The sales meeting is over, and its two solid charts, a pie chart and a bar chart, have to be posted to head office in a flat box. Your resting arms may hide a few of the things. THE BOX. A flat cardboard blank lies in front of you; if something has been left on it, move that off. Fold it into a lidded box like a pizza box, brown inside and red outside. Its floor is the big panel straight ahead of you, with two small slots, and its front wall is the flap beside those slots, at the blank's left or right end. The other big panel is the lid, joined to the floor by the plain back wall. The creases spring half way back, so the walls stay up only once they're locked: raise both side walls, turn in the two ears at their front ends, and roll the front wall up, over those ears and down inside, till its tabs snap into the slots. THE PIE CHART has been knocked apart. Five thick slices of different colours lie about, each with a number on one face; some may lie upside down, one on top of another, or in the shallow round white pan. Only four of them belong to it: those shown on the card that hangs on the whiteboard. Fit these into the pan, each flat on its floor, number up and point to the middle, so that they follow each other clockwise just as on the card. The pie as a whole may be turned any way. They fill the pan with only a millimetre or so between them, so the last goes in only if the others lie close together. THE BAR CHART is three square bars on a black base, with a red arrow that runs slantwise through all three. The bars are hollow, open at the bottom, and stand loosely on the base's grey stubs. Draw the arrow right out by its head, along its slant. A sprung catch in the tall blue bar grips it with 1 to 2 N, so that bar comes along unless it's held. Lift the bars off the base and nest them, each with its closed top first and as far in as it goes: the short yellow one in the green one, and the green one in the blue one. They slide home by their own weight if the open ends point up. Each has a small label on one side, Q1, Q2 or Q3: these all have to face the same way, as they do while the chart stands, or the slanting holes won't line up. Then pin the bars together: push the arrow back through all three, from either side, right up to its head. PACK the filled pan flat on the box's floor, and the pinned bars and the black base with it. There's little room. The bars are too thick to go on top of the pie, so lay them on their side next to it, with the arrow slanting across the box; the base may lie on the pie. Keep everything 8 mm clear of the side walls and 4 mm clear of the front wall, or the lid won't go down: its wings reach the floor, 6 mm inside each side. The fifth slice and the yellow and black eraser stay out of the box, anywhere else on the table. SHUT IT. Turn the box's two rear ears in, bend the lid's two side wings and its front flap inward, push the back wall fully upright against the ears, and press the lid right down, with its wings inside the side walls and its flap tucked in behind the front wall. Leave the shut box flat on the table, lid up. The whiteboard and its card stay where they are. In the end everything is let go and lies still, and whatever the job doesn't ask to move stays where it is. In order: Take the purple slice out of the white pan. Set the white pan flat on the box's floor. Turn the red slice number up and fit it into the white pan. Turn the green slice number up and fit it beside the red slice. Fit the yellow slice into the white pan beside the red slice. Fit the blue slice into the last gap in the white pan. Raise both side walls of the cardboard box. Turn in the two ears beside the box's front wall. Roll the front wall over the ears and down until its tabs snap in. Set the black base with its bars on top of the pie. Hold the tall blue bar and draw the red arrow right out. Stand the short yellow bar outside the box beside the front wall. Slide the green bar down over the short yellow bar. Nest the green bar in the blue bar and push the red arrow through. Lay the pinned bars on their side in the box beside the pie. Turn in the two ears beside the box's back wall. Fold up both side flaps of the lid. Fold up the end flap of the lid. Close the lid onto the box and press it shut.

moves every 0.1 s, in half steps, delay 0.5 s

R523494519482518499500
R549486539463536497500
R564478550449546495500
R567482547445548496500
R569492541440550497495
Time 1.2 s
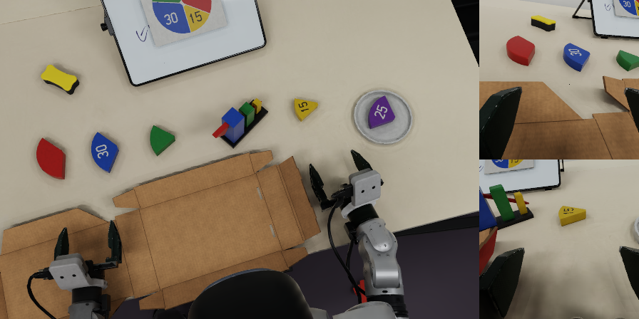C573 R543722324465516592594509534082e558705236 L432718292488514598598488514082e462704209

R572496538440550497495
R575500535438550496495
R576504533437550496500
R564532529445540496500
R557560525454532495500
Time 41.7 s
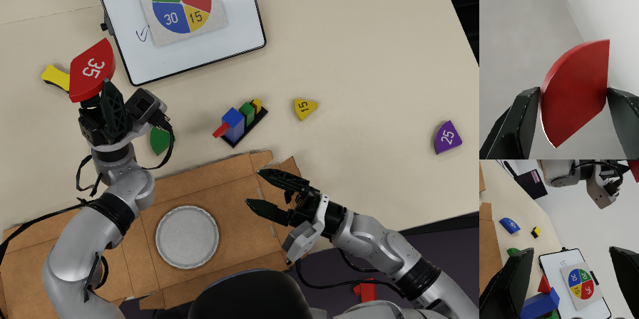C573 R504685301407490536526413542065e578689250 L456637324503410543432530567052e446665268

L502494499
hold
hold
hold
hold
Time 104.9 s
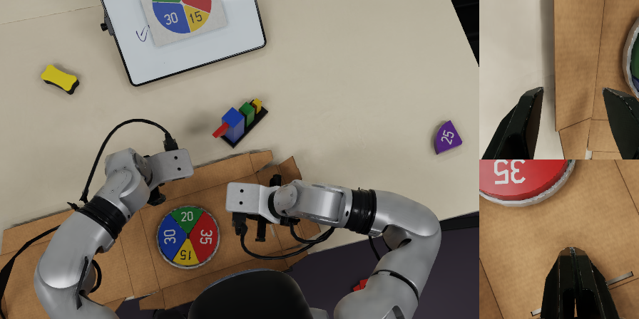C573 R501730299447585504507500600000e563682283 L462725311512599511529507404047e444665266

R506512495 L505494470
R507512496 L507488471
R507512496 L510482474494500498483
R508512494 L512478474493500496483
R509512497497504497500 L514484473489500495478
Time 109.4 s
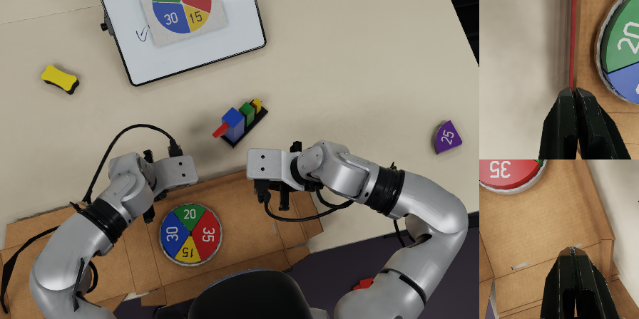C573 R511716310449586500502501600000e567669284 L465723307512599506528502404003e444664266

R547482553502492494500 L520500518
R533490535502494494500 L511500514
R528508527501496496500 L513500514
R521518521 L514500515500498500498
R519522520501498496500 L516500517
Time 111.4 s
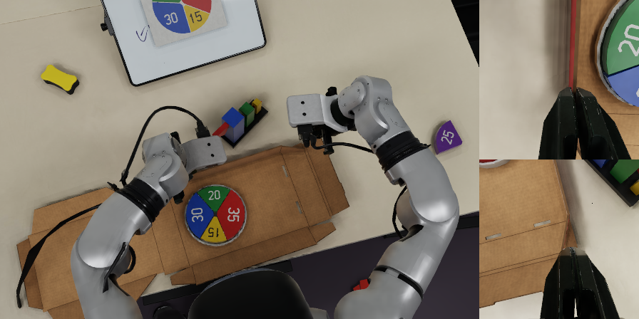C573 R528713330453588496491501600000e563665288 L475723315511599508530505405003e455665273

R499496502 L502502492
L502502492
L502502494
L502502494
L501502496
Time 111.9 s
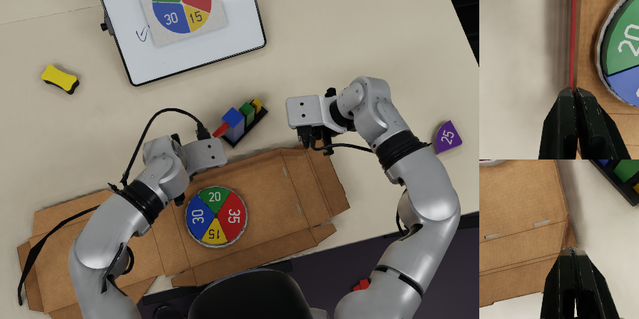C573 R528713330454589495490501600000e563664288 L476723315511599509531505405003e455665273

hold
hold
hold
R499522502
R499546504
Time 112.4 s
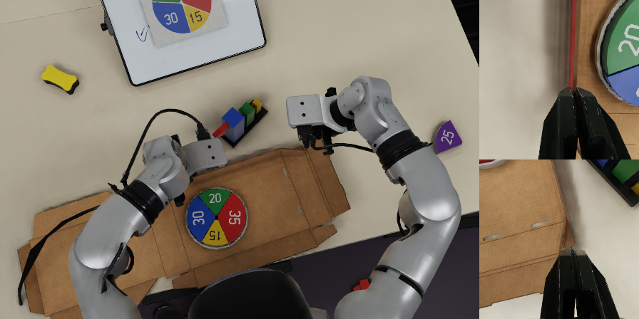C573 R528713330454588495491501600000e563664288 L476723314511599507531503405003e455665273

R497562503
R497566503
R499544489
R501522475
R496508463
R485504460
R476502462
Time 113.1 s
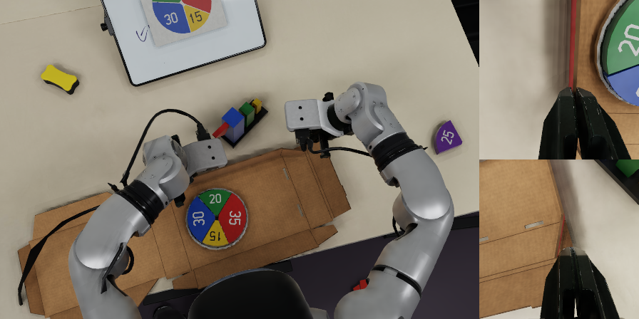C573 R528720331452588495492501600000e562667288 L476723314511599507531503405003e455665273

R471502464
R487480486
R507458506
R514434502499498504500
R514422487
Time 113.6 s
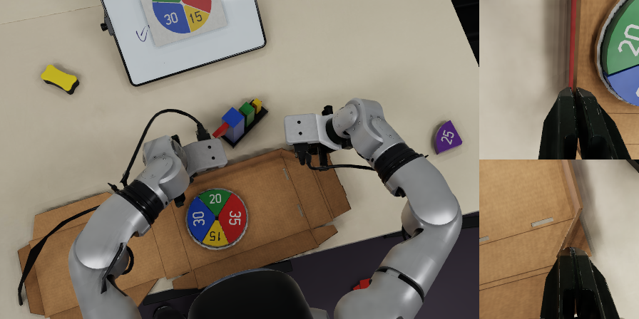C573 R528724326454589496492500600000e565668286 L476723314511599507531503405003e455665273

R516444453497496510500
R515472429495492515500
R515490421497492518500
R511490422498490520500
R511492422500490521500
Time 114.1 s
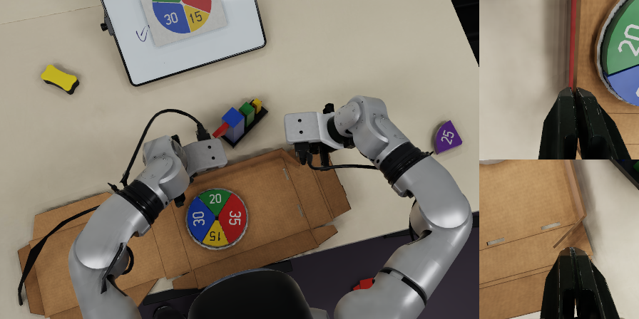C573 R528716325454589497493500600000e568664284 L476723314511599507531503405003e455665273

R511494420500490521500
R502496442499492516500
R506498439497492518500
R514500433497492518500
R526502418497494518500
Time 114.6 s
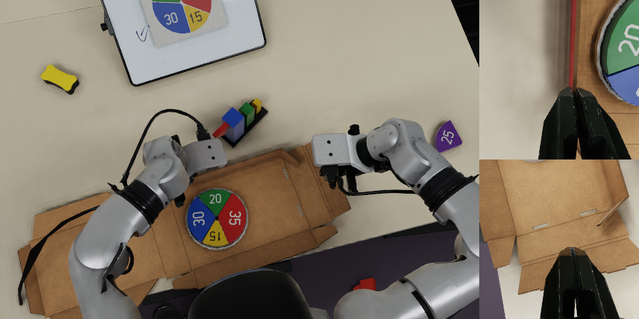C573 R536711311447584494492502600000e577656273 L476723314511599507531503405003e455665273

R510502438497494516500
R512508437495496515500
R517518430493496517500
R521518437495496511500
R511538457496496507500
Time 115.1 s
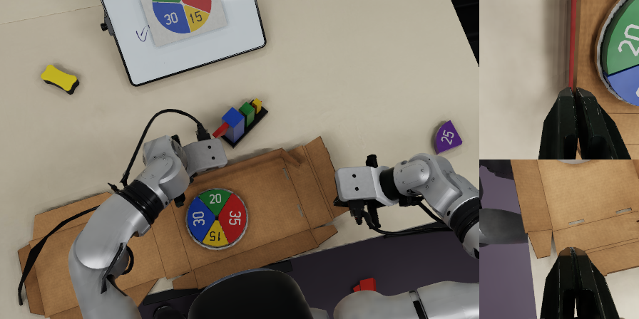C573 R541709297438578493488500599000e580648263 L476723314511599507531503405003e455665273

R505558474
R501580482494498498500
R499586489495500496500
R497564497495500496500
R498540501495500494500
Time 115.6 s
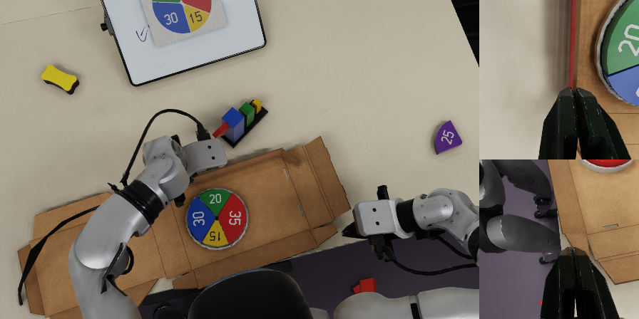C573 R543711286430570491485499599000e580644259 L476723314511599507531503405003e455665273

R494518507495500494500
R488508511
R484496518
R483488514
R479488508494500500500
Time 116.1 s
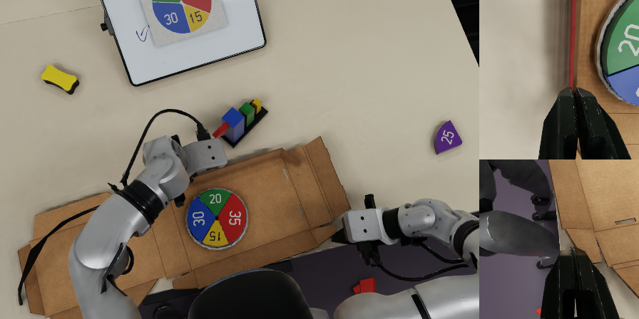C573 R541724286428569490485499599000e581654265 L476723314512599507531503405003e455665273

R476488510494500500500
R474494511494500500500
R472498510494500500500
R500498487
R529496467
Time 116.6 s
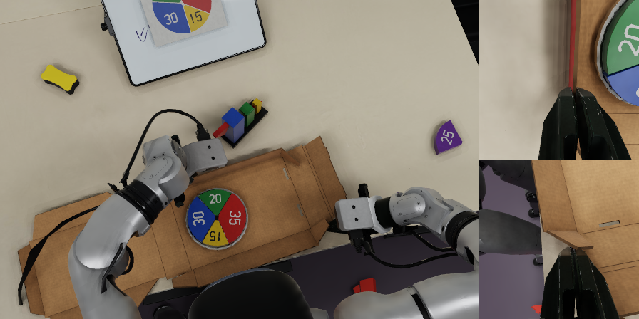C573 R538723291430571491485498599000e581655266 L476723314512599507531503405003e455665273

R540484458496504505514
R535476460495508509508
R527482472498520514518
R521494479498530520513
R523504484498538520524
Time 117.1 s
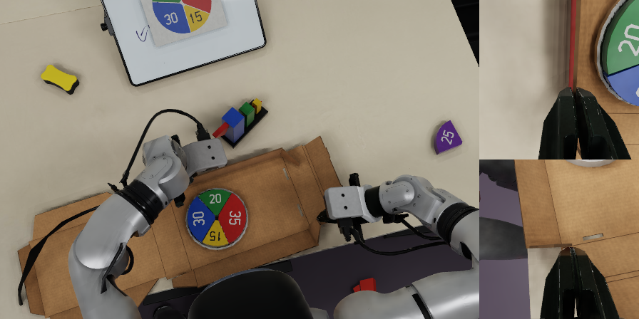C573 R536721294431572491486499599000e581655267 L476723314512599507531503405003e455665273

R529506488498540520517
R533508489499542518524
R533508489499542518517
R531508486498540520524
R531508486498540520517
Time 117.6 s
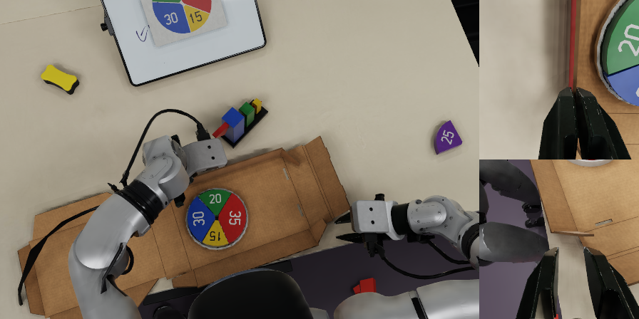C573 R542718289424565500498497600025e581650262 L476723314512599507531503405003e455665273

R526516489499536516520
R519524491499532512512
R507532492496520507506
R501532490493510502500
R499530489492504498500
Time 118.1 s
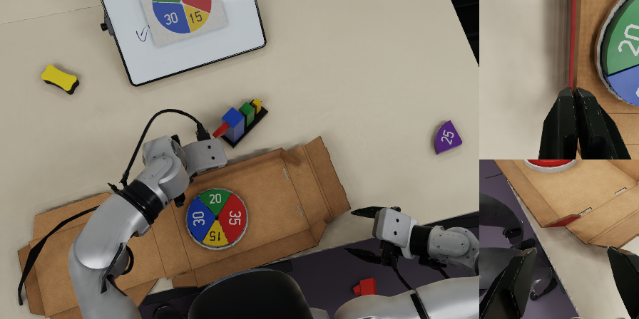C573 R548718289419553526528497596065e582653262 L476723314512599507531503405003e455665273

R500530487492502498500
R496528484492500498500
R497526482492498498500e505514489
R497524482492498498500e505510489
R493522488
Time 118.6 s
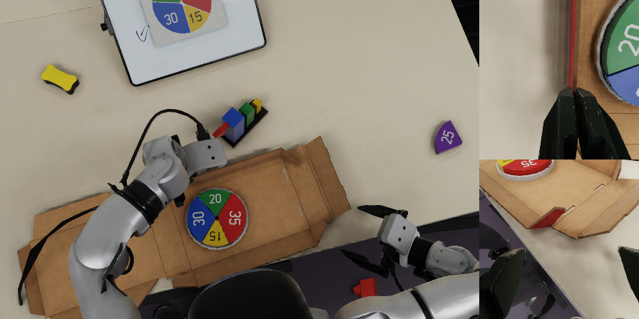C573 R548722290420544541545498589080e583660263 L476723314512599507531503405003e455665273

R492512491
R499514483494498498500
R502510480492498498500
R502510478492498498500
R502510478492498498500
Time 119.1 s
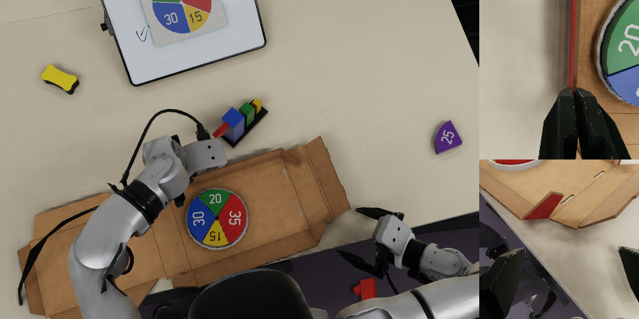C573 R548726291421546542547499588080e583663262 L476723314512599507531503405003e455665273

R502510478492498498500
R501508482494498498500
R502506486
R502502492
hold
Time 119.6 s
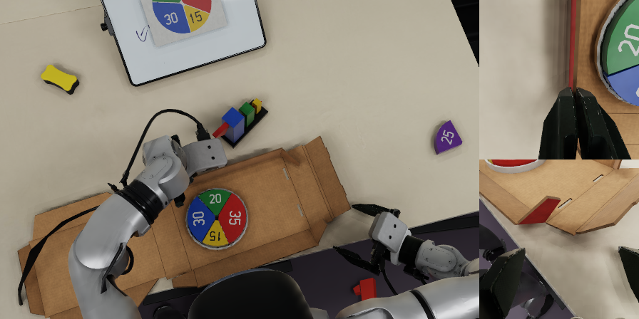C573 R547727292421545542546498589080e583664262 L476723314512599507531503405003e455665273

hold
hold
hold
R483502501
R466504502502502501500
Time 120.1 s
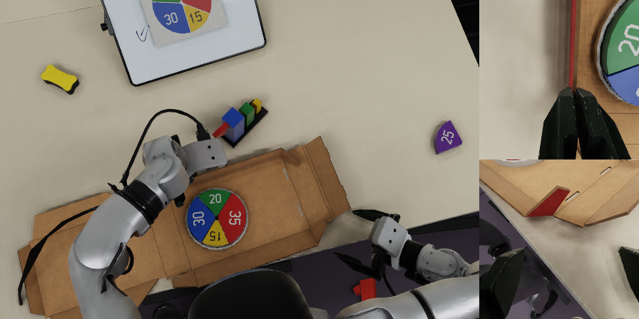C573 R547728290421547540545500589080e583664262 L476723314512599507531503405003e455665273

R454506501502504499500
R449506502
R459500511497500503500
R470496524493498504500
R478492531488498507500
R481488536487498509500
R482486534487496509500
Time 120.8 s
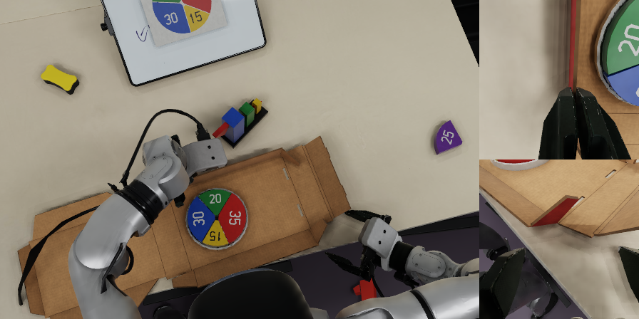C573 R542728289422547542547500588080e583664263 L476723314512599507531503405003e455665273

R478482539489498507500
R478482539498496506500
R477484537505494504500
R476484531515484498500
R476482526524474497500
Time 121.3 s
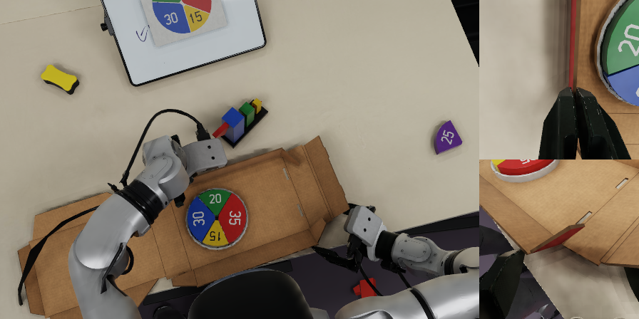C573 R537728293420548535543508590080e582663264 L476723314512599507531503405003e455665273

R475480520530466496500
R474480517534466498500
R475478515537470496500
R473476513541474495500
R476472512545482495500
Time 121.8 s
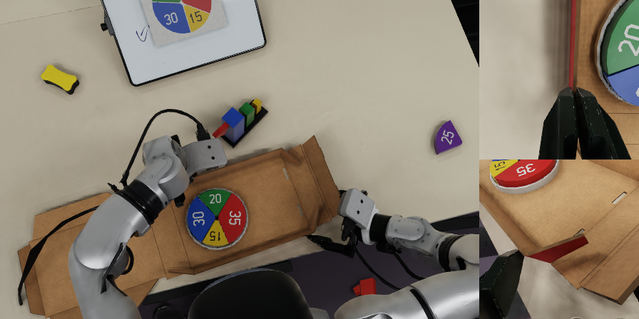C573 R533726297418549528537509593081e582663266 L476723314512599507531503405003e455665273

R478468510547490495500
R475466507547490495500
R471466506547488495500
R461474505528482490500
R453482503511478484500
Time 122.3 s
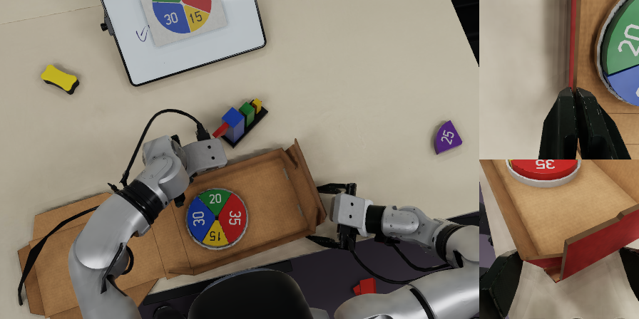C573 R531725298416550520515486598081e581663267 L476723314512599507531503405003e455665273

R453490503489482480500
R459496505477490479500
R467498505470498474500
R474502505471502471500
R482504503472506467500
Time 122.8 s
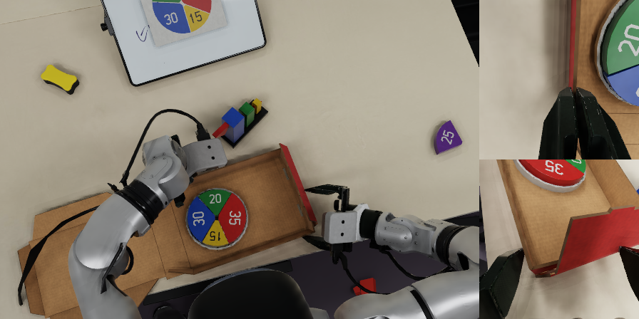C573 R528722298419553525502461592081e581659267 L476723314512599507531503405003e455665273

R488506505473508465500
R493504504473510465500
R496506505470510466500
R506504493480502469500
R516502482487492473500
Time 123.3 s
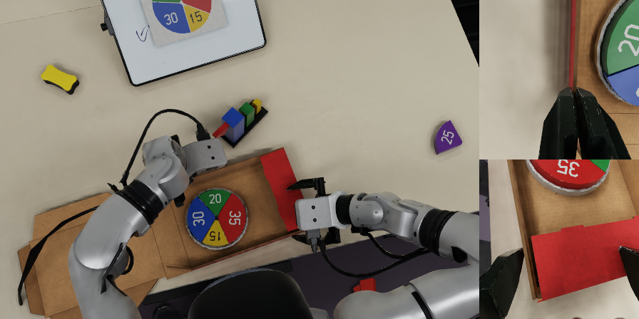C573 R522723298431572509489477597081e580658270 L476723314512599507531503405003e455665273

R524500476497478476500e499504502
R524502474502466480500e503504497
R524500488507458483500
R520496502508456488500
R517496511507456490500
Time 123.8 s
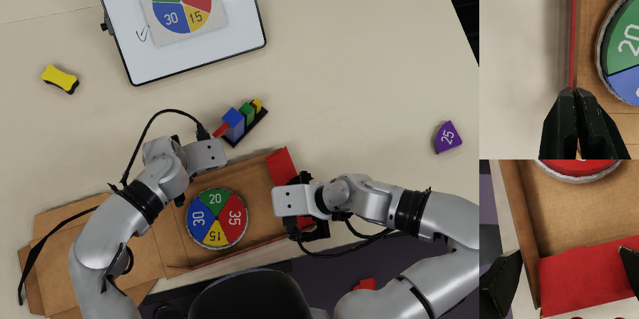C573 R521724297451587496488498599081e576661276 L476723314512599507531503405003e455665273

R514494517509456492500
R511496518509454492500
R511496520511454493500
R508496521511454493500
R506494523512454495500
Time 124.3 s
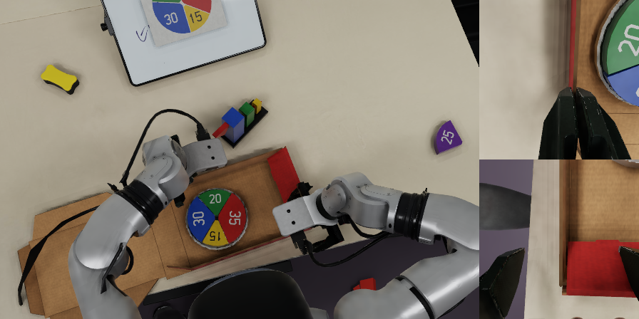C573 R526725291465592484462502592081e576661276 L476723314512599507531503405003e455665273

R505494524512454495500
R503492526512454495500
R503492526512454495500
R500492527513454498500
R500492527513454498500
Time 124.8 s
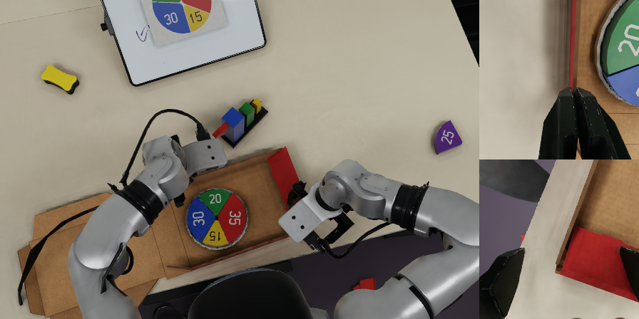C573 R529725293477595477433501574081e574661278 L476723314512599507531503405003e455665273

R498492527513454498500
R498492529513454500500
R496492528513454500500
R493492529512454501495
R491492529512454501495
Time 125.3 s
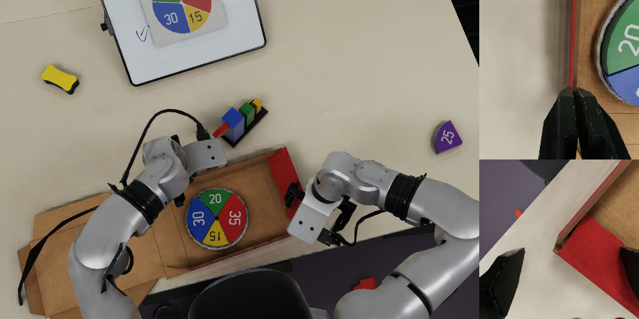C573 R531726295489596476411501546081e572663280 L476723314512599507531503405003e455665273

R490490528512454501495
R490490528512454501500
R490490528512454501500
R489492530512454503500
R488492528512460503493
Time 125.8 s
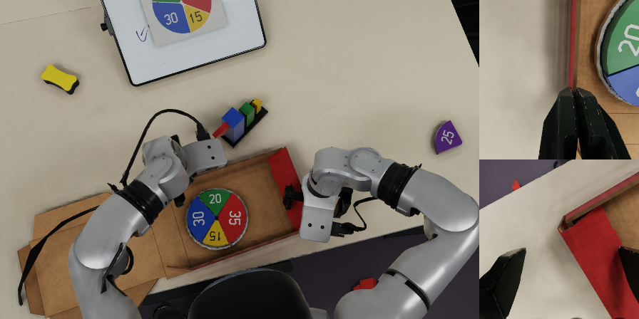C573 R532726299497598479401500513078e569664283 L476723314512599507531503405003e455665273

R486492525512466503493
R484492520512478503484
R482494518512488503487
R481496515512494503482
R481496513511498505488
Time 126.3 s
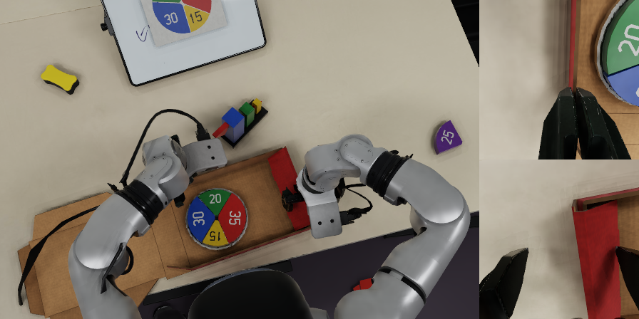C573 R531726302503599484402500479073e566665286 L476723314512599507531503405003e455665273

R482498511511500505485
R484498512511500505490
R485496514509500505486
R485496514509500505490
R487494515510500503489
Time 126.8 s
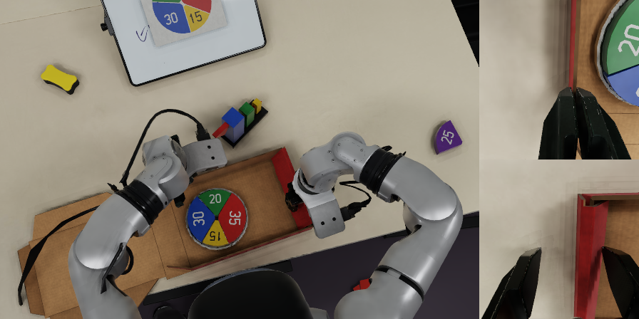C573 R530727302504599488406500466049e564666287 L476723314512599507531503405003e455665273

R489494516510500503493
R491492516510500503490
R493494517510502503492
R495492515510502501489
R499492518510502501492
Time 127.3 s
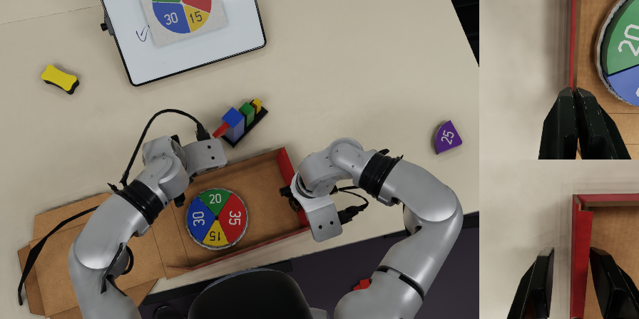C573 R529729302503599490406499466028e564667287 L476723314512599507531503405003e455665273

R501490519511502499487
R501490519511502499489
R496490513508500500493
R497492512506500502493
R495494509503500503493
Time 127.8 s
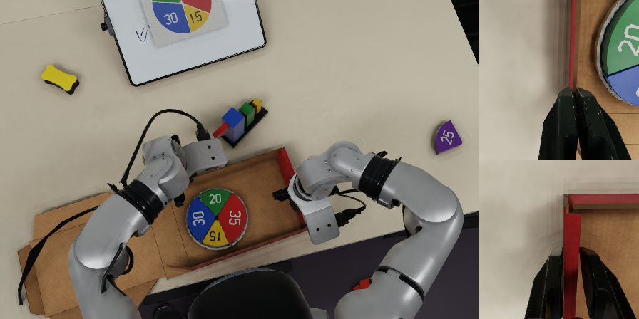C573 R527729301500600492406497465013e565667287 L476723314512599507531503405003e455665273

R496494507
R494494505
R495496503
R495496503
R495498503
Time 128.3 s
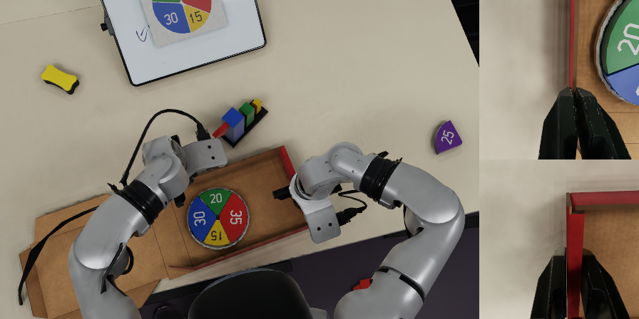C573 R528729303502600495406500465009e565667286 L476723314512599507532502405003e455665273

R496498501
R498498501
R496498501
hold
R498500501502502501525 L500502500500500500522
R498500501502502501525 L500502500500500500522
R500504494498498499518 L498498506504500501514
R503508484494494498500 L495488515508500502500
R504508487494496498500 L494488513508500502500
R503508490 L495490511
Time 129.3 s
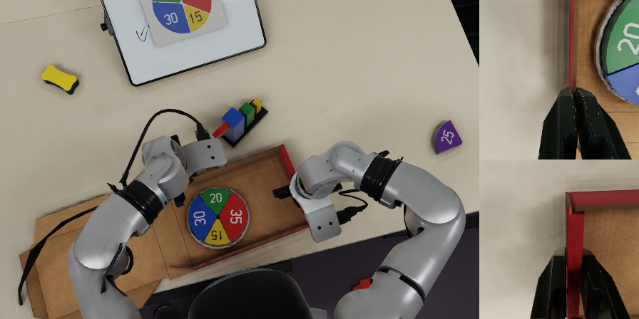C573 R528728304501600496406500466012e565667286 L476724313512599506532502405006e454665273

R502506494 L498494508
R501470496 L499472504
R501436498 L498448501502498499500
R492426500493514508500 L481444492506492485500
R488440499487524515500 L467454484512484474500
